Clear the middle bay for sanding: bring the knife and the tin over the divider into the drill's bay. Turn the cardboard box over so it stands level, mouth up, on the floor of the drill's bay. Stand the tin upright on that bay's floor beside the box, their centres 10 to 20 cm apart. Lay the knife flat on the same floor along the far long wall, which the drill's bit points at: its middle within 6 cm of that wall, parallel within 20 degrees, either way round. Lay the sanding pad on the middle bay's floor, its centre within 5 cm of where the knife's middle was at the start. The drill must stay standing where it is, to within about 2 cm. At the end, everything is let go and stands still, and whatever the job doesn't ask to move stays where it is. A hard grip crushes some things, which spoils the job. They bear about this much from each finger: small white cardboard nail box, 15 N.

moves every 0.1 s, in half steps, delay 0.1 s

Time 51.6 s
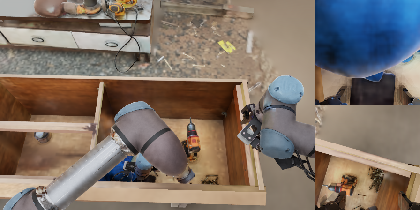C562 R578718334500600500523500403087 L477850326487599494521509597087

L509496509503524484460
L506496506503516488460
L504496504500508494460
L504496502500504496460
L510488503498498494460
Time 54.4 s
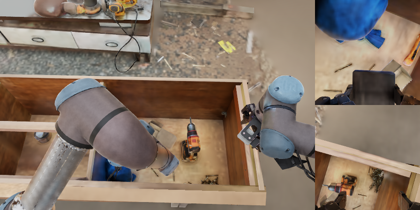C562 R578718334500600500523500403087 L481804349524590535469473591068

L428288585577420461490
L420286579579420457490
L413286570582420452490
L405284562584418448490
L396288551584418444490
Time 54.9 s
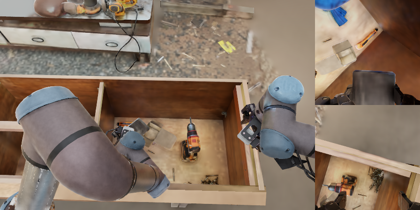C562 R578718334500600500523500403087 L470772362515563576429453553068

L389290540586416440490
L376302525587414434490
L367312513585410430490
L356338496581406426490
L349362481578402423490
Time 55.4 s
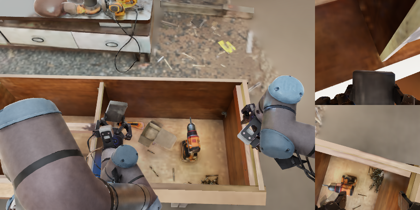C562 R578718334500600500523500403087 L454741369489521597405469496068

L346398463572398419490
L359430456563406426490
L383458456549420435490
L384486446543416433490
L380506437539410425490
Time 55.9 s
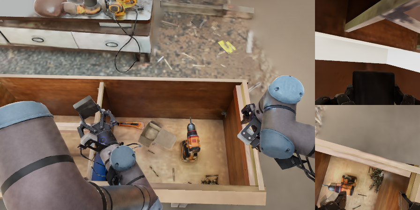C562 R578718334500600500523500403087 L432725365447499585416516447068

L379528429538402416490
L379544421538396408490
L389560418539394404490
L398572417541392403490
L411584420541392403490
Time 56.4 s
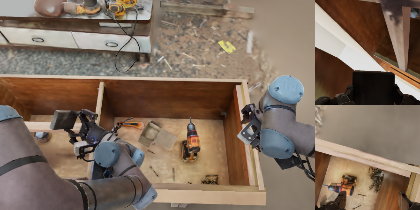C562 R578718334500600500523500403087 L414728355414516549467556424068

L423592422541392401490
L437600429543392401490
L450606436543394401490
L466610445543392401490
L477612454543392401490
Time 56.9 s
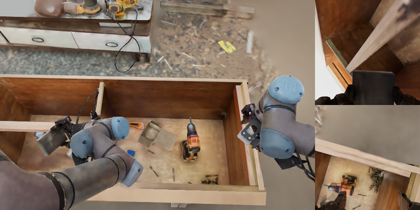C562 R578718334500600500523500403087 L401742343417556507542569441068

L493612463541392403490
L502612470539392402490
L514608477535392404490
L519606479533392406490
L525596480527394408490
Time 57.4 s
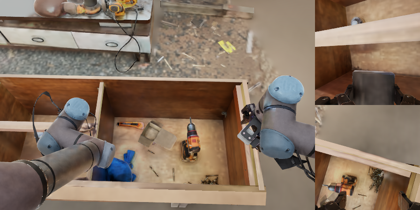C562 R578718334500600500523500403087 L399759337459590485591541494068

L529590480520396411490
L532580476510398412490
L534574472502398414490
L536570470488400413490
L538568469476400412490
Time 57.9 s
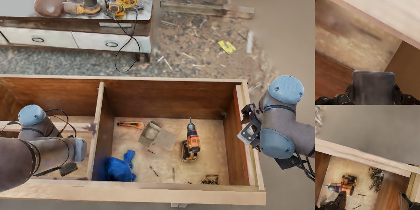C562 R578718334500600500523500403087 L404773333513598486588496547068

L540566471462408411490
L542566473450414412490
L546568473434420413490
L548572473422426414490
L552578478409432421490
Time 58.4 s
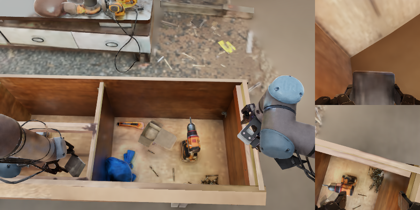C562 R578718334500600500523500403087 L410784328561578484549479585068

L554586480399438429490
L553598486398446441490
L553608490399454449490
L542614497411460460490
L534618500422464468490
